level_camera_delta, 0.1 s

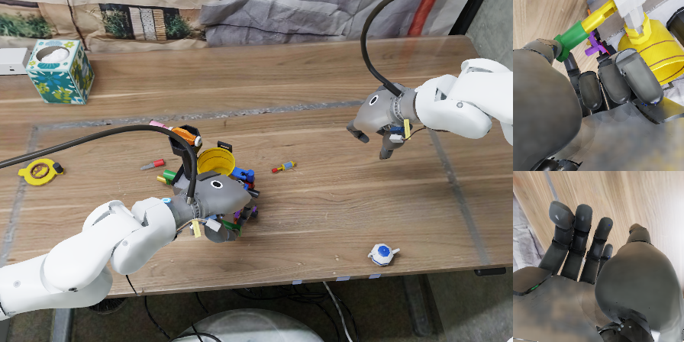R 231 669 493, -5 99 -14, -48 10 87, 39, tips -71 139 237, -72 189 234, -92 134 186, -105 129 163, -107 127 139. L -33 741 352, 2 100 3, 36 -4 93, 6, tips -66 153 215, -65 170 216, -36 153 135, -15 153 131, 1 157 123. Camera 876, 0 84 55, 100 0 0

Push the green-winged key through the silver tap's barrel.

R500500500500500500503t500500500i500500500r500500500 L495500503500500500494t500500500m500500500l500500500
